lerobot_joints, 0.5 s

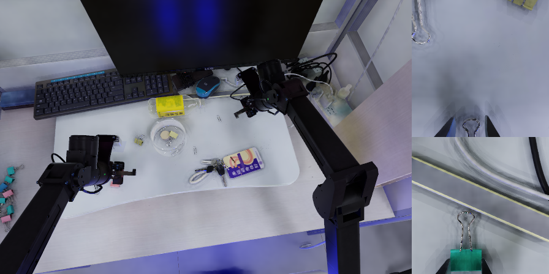R joints 9 136 125 -51 -6 -13, 563 -198 82, 42 17 -89, 39 -92 0, 24. L joints -9 103 76 -43 6 1, 400 228 73, 30 -16 -94, -20 -98 10, 25. Camera 151 -3 814, 40 -5 -92, -13 -99 0
{"right_j1.pos": 9.1, "right_j2.pos": 136.2, "right_j3.pos": 124.7, "right_j4.pos": -50.6, "right_j5.pos": -5.7, "right_j6.pos": -12.6, "right_grip.pos": 27, "left_j1.pos": -9.4, "left_j2.pos": 103.1, "left_j3.pos": 75.9, "left_j4.pos": -42.8, "left_j5.pos": 6.1, "left_j6.pos": 0.9, "left_grip.pos": 28}

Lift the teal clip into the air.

{"right_j1.pos": 9.1, "right_j2.pos": 136.7, "right_j3.pos": 125.2, "right_j4.pos": -51.4, "right_j5.pos": -5.8, "right_j6.pos": -12.4, "right_grip.pos": 20, "left_j1.pos": -9.3, "left_j2.pos": 102.1, "left_j3.pos": 77.8, "left_j4.pos": -45.9, "left_j5.pos": 6.1, "left_j6.pos": 0.8, "left_grip.pos": 28}
